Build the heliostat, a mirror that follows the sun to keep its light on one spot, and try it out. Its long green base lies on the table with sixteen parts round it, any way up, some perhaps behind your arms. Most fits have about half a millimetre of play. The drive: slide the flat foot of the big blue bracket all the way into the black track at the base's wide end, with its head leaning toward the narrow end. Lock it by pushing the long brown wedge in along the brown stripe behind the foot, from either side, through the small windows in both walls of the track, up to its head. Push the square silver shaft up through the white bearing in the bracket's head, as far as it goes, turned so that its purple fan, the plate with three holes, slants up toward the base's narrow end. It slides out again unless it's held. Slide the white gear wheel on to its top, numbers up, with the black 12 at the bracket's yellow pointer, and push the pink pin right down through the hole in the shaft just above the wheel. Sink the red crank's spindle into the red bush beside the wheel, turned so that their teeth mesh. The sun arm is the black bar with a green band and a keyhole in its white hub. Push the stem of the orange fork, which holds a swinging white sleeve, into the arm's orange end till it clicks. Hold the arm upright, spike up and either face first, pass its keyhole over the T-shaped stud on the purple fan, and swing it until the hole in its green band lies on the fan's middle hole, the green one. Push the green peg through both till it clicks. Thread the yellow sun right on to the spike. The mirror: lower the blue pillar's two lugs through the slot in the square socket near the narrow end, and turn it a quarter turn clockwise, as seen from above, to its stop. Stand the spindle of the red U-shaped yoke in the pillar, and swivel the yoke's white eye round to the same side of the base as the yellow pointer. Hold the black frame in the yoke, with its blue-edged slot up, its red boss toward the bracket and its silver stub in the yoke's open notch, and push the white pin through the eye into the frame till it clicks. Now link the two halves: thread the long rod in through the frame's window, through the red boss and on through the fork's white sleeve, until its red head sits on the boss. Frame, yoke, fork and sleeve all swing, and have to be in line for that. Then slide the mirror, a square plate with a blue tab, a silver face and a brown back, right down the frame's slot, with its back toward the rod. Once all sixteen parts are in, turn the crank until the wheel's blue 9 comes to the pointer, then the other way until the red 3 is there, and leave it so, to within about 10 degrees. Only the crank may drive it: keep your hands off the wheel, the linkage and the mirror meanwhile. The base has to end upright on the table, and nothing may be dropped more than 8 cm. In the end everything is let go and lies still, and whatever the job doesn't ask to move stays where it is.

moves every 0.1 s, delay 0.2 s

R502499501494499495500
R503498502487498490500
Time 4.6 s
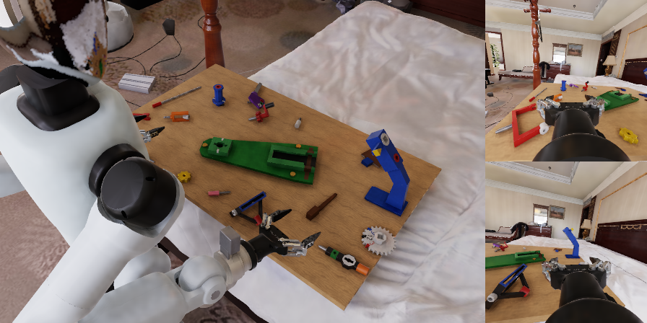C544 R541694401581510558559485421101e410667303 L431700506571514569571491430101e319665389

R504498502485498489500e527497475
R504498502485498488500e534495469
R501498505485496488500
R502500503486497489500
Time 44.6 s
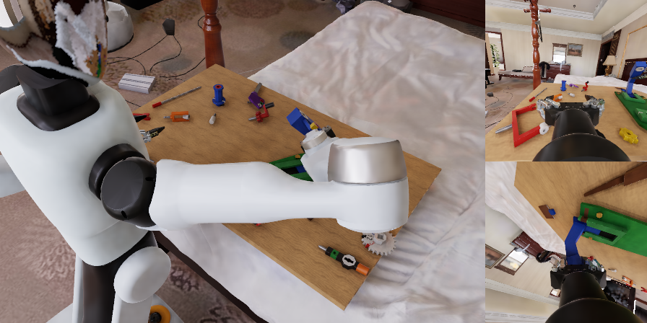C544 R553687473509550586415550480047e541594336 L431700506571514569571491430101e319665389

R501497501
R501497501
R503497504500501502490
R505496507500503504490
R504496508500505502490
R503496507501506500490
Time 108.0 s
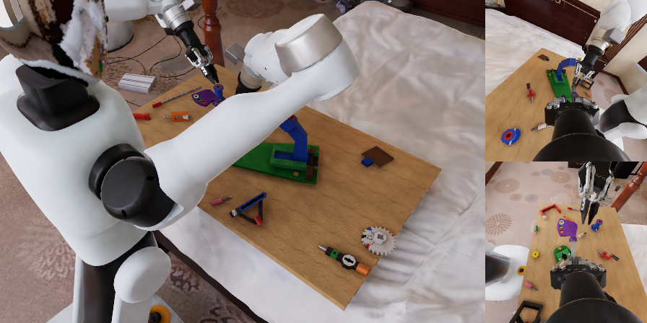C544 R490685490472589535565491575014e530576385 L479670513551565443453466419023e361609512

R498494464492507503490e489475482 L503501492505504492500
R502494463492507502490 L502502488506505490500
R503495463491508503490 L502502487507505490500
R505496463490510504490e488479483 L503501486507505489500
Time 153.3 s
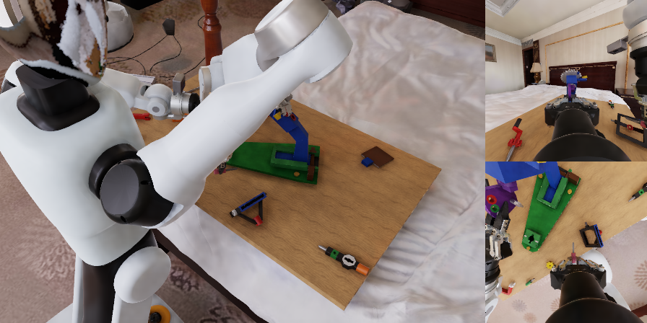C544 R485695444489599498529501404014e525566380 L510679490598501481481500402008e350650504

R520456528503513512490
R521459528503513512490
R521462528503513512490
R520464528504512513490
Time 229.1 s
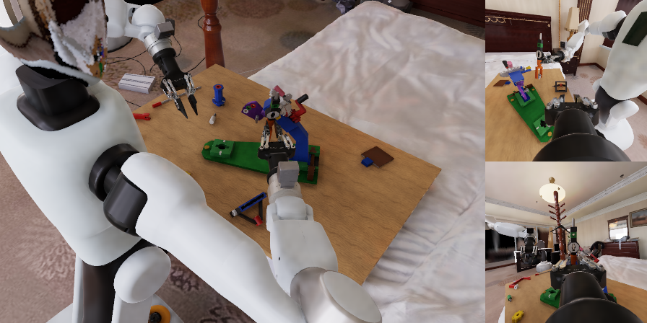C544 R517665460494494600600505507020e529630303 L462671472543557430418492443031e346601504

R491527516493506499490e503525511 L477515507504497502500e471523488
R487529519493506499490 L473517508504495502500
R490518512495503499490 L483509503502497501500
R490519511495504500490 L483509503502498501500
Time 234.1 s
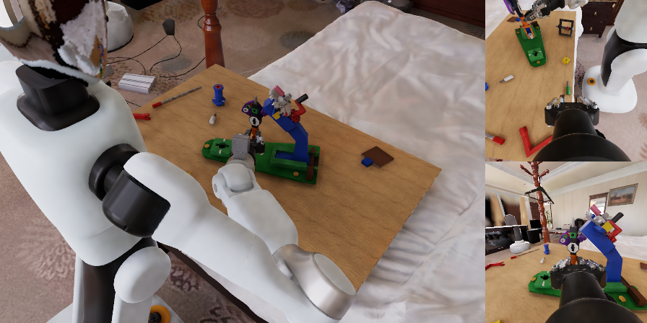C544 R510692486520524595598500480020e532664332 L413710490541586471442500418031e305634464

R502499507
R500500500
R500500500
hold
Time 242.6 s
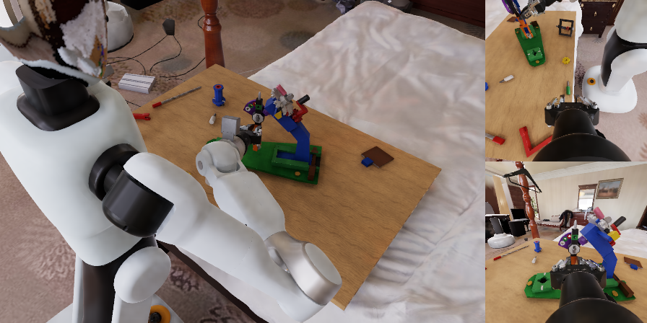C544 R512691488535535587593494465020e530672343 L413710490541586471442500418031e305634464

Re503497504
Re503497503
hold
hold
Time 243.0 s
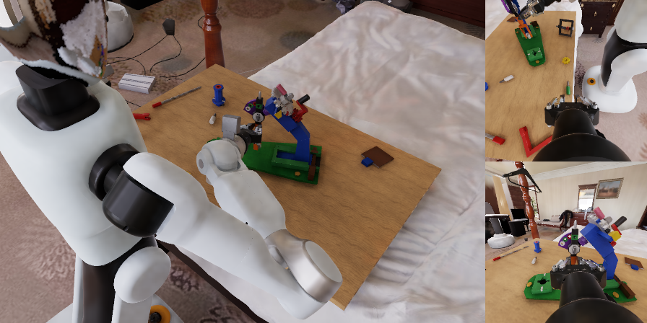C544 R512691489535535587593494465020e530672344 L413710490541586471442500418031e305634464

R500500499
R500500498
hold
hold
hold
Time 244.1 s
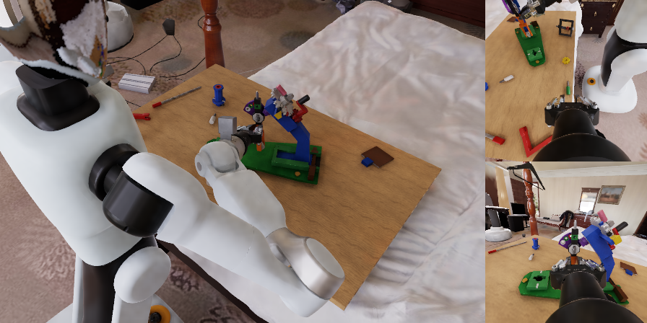C544 R513691488539534586592478467020e532670346 L413710490541586471442500418031e305634464

R505499500495498484490e511485512
R506498499495499483490e512483515
R505498499495499482490
R505498500495499483490
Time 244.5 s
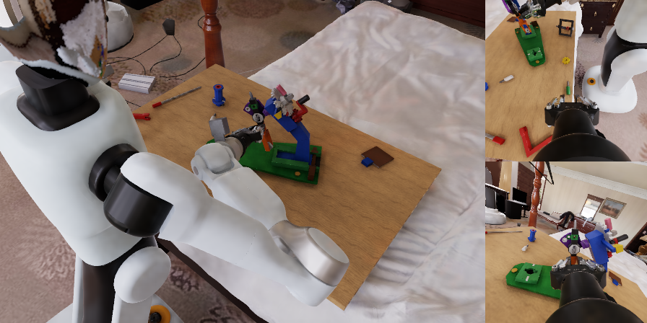C544 R515690487545530584584454471020e535666350 L413710490541586471442500418031e305634464

R505498500495498483490e510483515
R505497500495498483490e512479516
R505497500494499483490
R503498500497500490490
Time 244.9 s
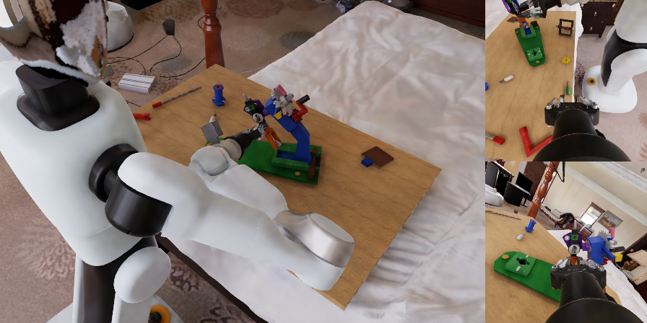C544 R517689487549524584571433477020e538661355 L413710490541586471442500418031e305634464

R502499501499500497490
hold
hold
hold
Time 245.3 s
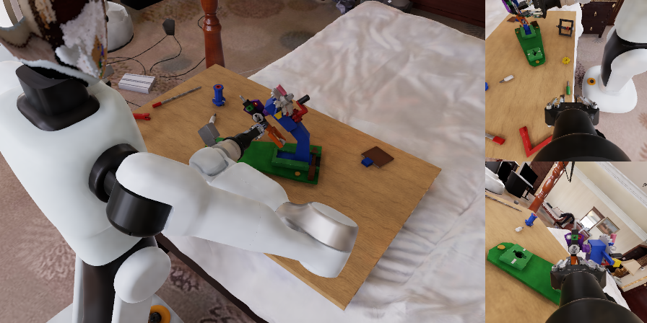C544 R517688487551523583566427480020e539658358 L413710490541586471442500418031e305633464

hold
L505510498500499500500
L510519494
L510522490
L508519491
L506516493499499500500
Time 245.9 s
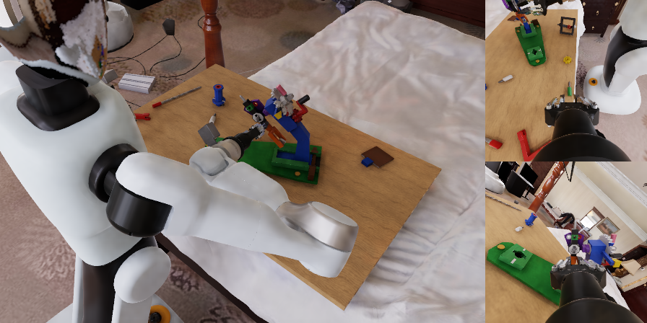C544 R518688487551523583565427480020e540658358 L416715489542586472443501418031e306632466

L504513494
L503510495e504492509
L503508496e504492509
L502507497
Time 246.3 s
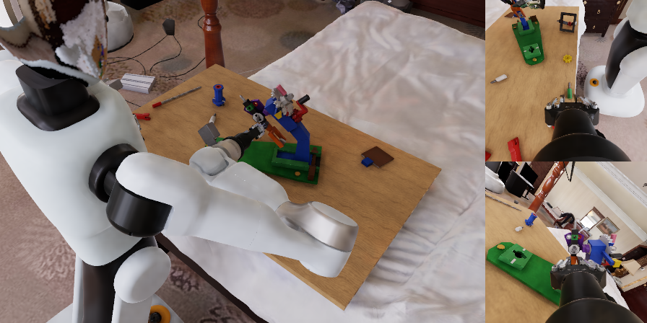C544 R518688487551523583565427480020e540658358 L419721487543586472444501417031e308631470

L502504499
L501505498
L502507498
L502507498
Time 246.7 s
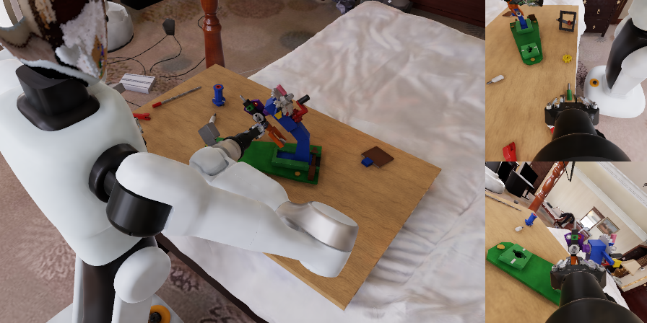C544 R518688487551523583565427480020e540658358 L420722486543586472444501417031e309629472

L500504499
L499502500
hold
hold
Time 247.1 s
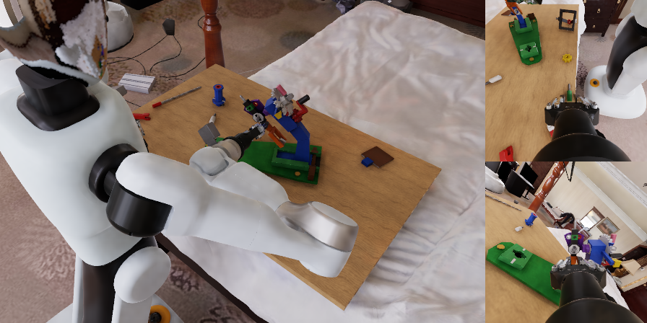C544 R518688487551523583565427480020e540658358 L421724486542586472444501417031e310628473

L499501501500499501469
L499501501500499501469
L500500500500500500481
L500500500500500500486
L500500500500500500486
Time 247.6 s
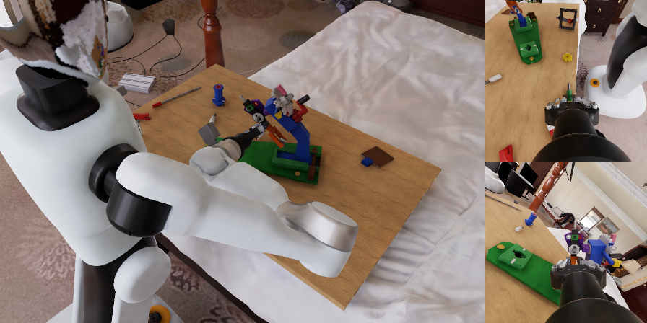C544 R518688487551523583565427480020e540658358 L420724486542586472444500417015e309629473

L500500500500500500486
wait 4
L500488500
L500476500
L512465500498493499490
L522462498496487498490
L527468496496485498490
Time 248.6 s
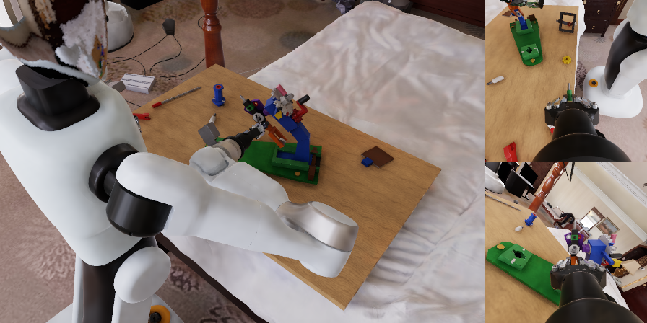C544 R518688487551523583565427480020e540658358 L421717486543586472448498415015e309629471

L529476496496483498490e502495504
L529482494495483498490e503493507
L527485493495483499490
L528485494495483498490
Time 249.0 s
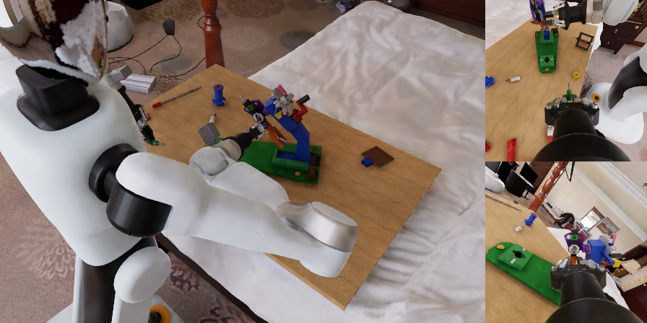C544 R518688487551523583565427480020e540658358 L433706484552583478472492404015e309628472

L528485493495484498490
L526487493495484500490
L527487493495484499490
L528486492495484499490
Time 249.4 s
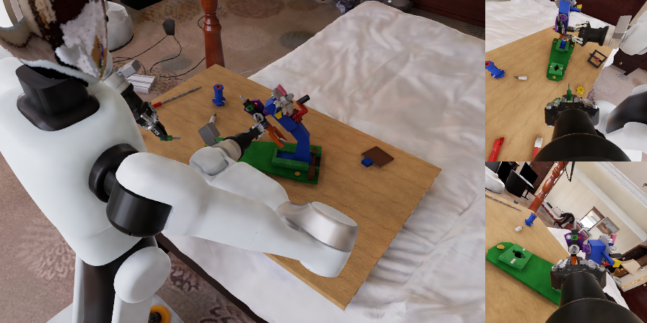C544 R518688487551523583565427480020e540658358 L445700483559580486499483401015e313623478

L528485492495484499490
L529485491495484498490
L530484492495483497490
L530484492495484498490
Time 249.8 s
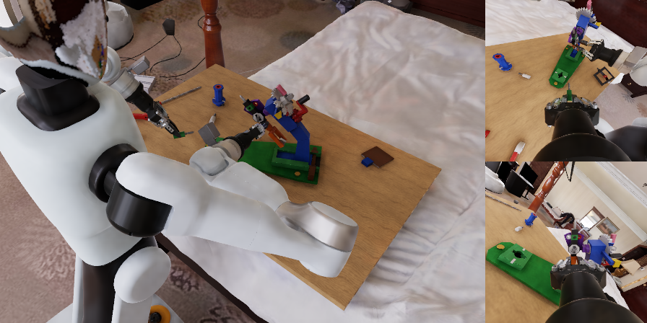C544 R518688487551523583565427480020e540658358 L456695482562578495525475406015e320623487

L530483492495484498490
L530483493495484498490
L530483492495484498490
L531483493495483497490
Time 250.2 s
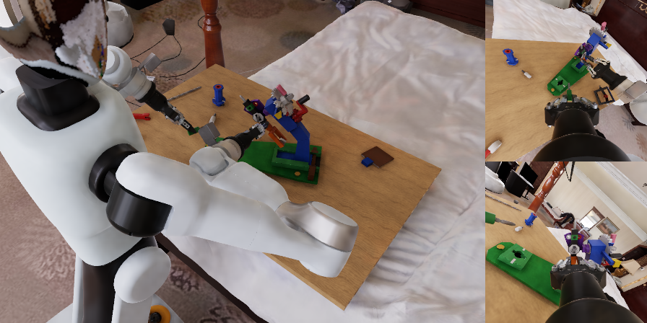C544 R518688487551523583565427480020e540658358 L467690480563577506548467419016e333628499

L530483492495484497490e555521527
L530484492495484498490e560520524
L531484493494483497490
L531483493494483497490
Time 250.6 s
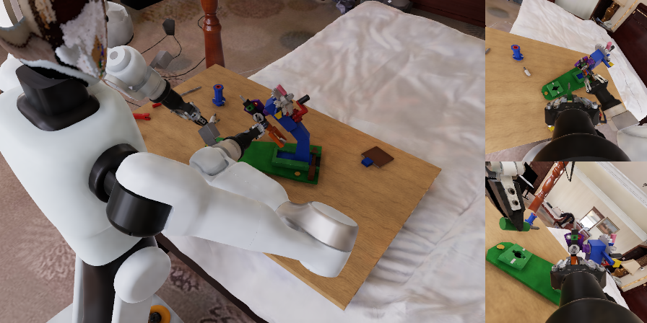C544 R518688487551523583565427480020e540658358 L478684478562577517567460438016e355634509

L530483494494483498490
L529484495495484498490e561485509
L526486497496486498490e549477506
L519490498498489499490
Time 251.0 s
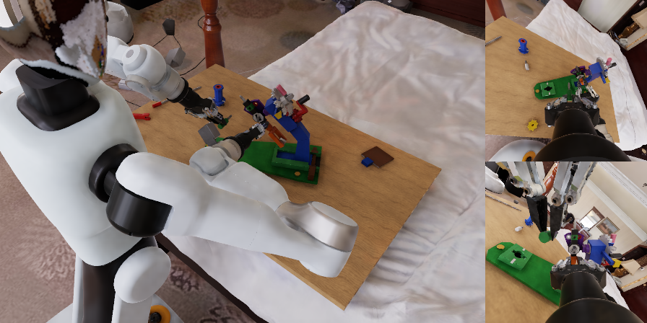C544 R518688487551523583565427480020e540658358 L490678475559577525579453461016e379636515

L516495500498493499490
L514497502499496499490
L511499504499496500490e511478501
L509499503499496500490e509475501
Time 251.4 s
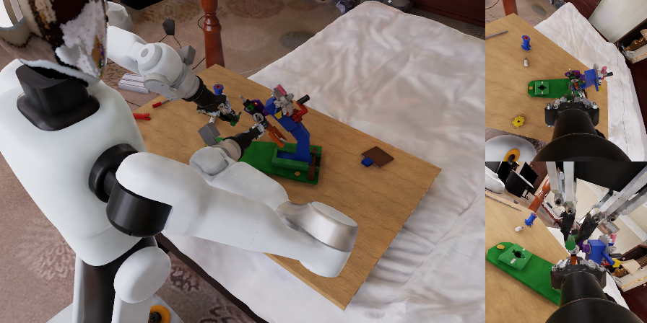C544 R518688487551523583565427480020e540658358 L497676475556577529582451472016e392629516

L509497505500497499490
L508499502500498499490
L508499502500497499490e509488499
L507499502499497500490e508486499
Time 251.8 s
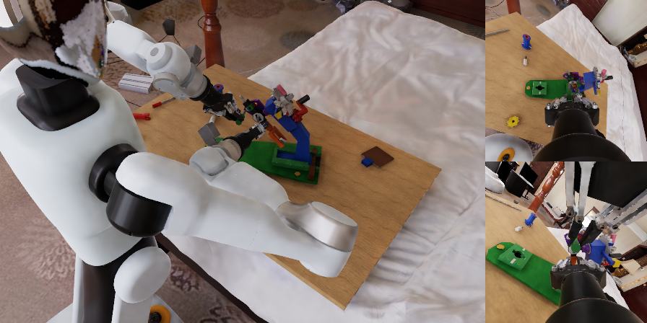C544 R518688487551523583565427480020e540658358 L500676476555578531583450476016e396624516

L505498502
L502498502
hold
hold
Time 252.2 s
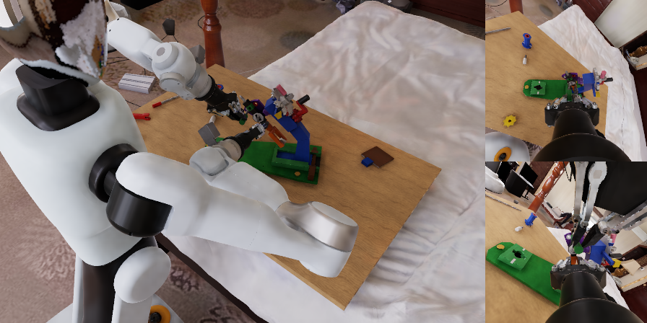C544 R518688487551523583565427480020e540658358 L501676476554578531584451479016e398621515

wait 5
L502500502501501500490
L503501505502502500490
L503501507
L502501507
L502501507e497495500
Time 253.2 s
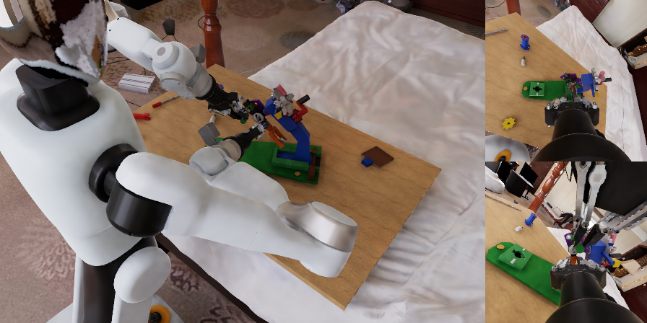C544 R518688487551523583565427480020e540658358 L502675478555577532584451476016e397621515

L502502507e497495500
L502501508
L502501508
L502500508
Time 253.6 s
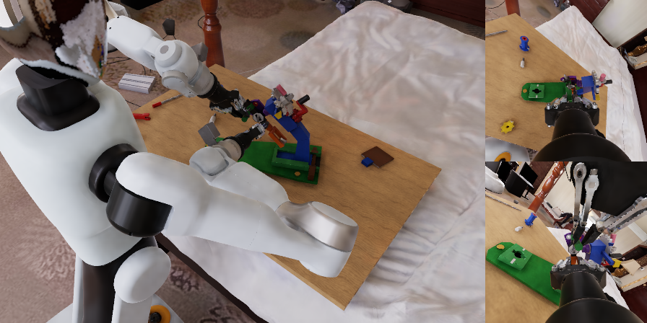C544 R518688487551523583565427480020e540658358 L503676480555578532584451476016e396620516

L502500508
L502500508
L502500508
L502500508
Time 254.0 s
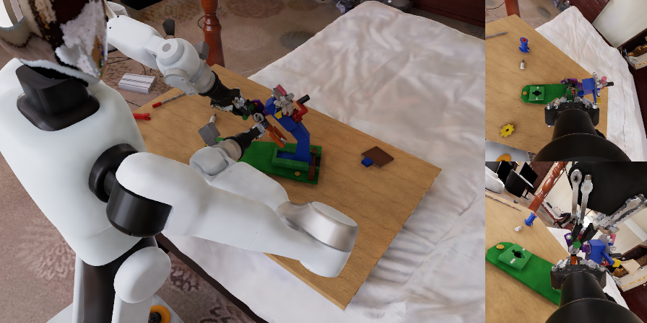C544 R518688487551523583565427480020e540658358 L504676483555578532584451476016e394620516

L503500508
L502500508
L502500508
L502500508
